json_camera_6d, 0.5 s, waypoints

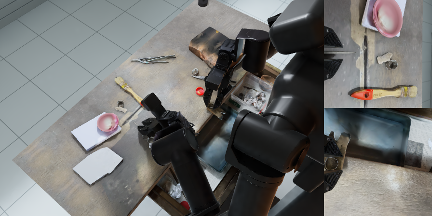R 195 -14 1200, -11 72 69, -89 -38 25, 22. L -71 70 1159, -52 6 85, 63 -65 43, 18. Camera 1026, 0 -55 -83
{"right": {"position": [0.195, -0.014, 1.200], "rotation": [-0.442, 0.585, -0.680, -0.890, -0.380, 0.252], "gripper": 0.022}, "left": {"position": [-0.071, 0.070, 1.159], "rotation": [-0.580, -0.755, -0.306, 0.626, -0.653, 0.425], "gripper": 0.018}}

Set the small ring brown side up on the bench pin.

{"right": {"position": [0.195, -0.014, 1.200], "rotation": [-0.442, 0.585, -0.680, -0.890, -0.381, 0.252], "gripper": 0.012}, "left": {"position": [-0.072, 0.074, 1.165], "rotation": [-0.577, -0.756, -0.310, 0.625, -0.653, 0.428], "gripper": 0.018}}
